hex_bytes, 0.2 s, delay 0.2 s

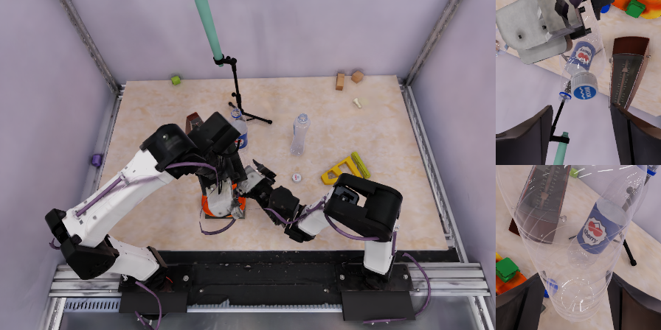R -32 834 461, -57 -1 82, 74 -42 52, 58. L -82 677 404, 26 91 31, -91 34 -23, 57. Camera 966, -3 87 49, 100 3 0

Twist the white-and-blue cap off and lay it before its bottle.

800800800800800800CBC7FF7FF851807800809556
